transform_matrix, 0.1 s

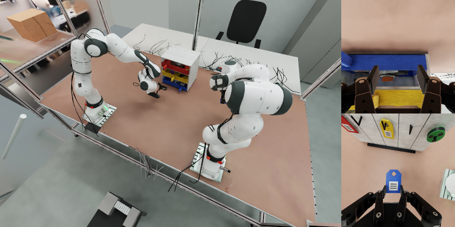R 413 -454 191, 5 -14 -99, -97 -22 -2, 47. L 441 103 92, 76 -4 -65, 5 100 0, 60. Camera -466 -403 1069, 53 25 -81, 43 -90 0
right matrix: 0.216 -0.975 0.054 0.413 -0.965 -0.222 -0.142 -0.454 0.150 -0.022 -0.988 0.191; gripper: 0.047
left matrix: -0.648 0.055 0.759 0.441 0.035 0.998 -0.042 0.103 -0.761 0.000 -0.649 0.092; gripper: 0.060

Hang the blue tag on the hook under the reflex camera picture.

right matrix: 0.185 -0.981 0.054 0.411 -0.963 -0.192 -0.188 -0.502 0.195 -0.017 -0.981 0.213; gripper: 0.008
left matrix: -0.648 0.054 0.760 0.441 0.035 0.999 -0.042 0.103 -0.761 -0.001 -0.649 0.092
